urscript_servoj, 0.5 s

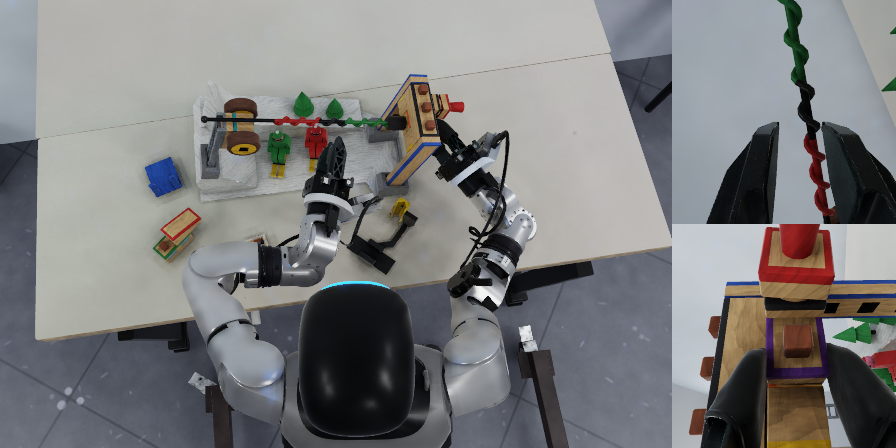R joints -52 -15 -57 44 88 74 -5, 413 -142 142, 82 56 15, -1 27 -96, 31. L joints -74 42 -88 -21 85 70 -55, 361 23 192, 98 -19 -1, 8 46 -88, 24. Camera -32 36 1013, 31 -1 -95, -4 -100 0
servoj([-0.9004, -0.2568, -0.9898, 0.7680, 1.5332, 1.2962, -0.0789]) # right
rq_move(159) # right
servoj([-1.2915, 0.7313, -1.5293, -0.3662, 1.4846, 1.2272, -0.9571]) # left
rq_move(181) # left

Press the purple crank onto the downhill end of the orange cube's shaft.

servoj([-0.8955, -0.2606, -0.9849, 0.7733, 1.5256, 1.2917, -0.0603]) # right
rq_move(114) # right
rq_move(177) # left
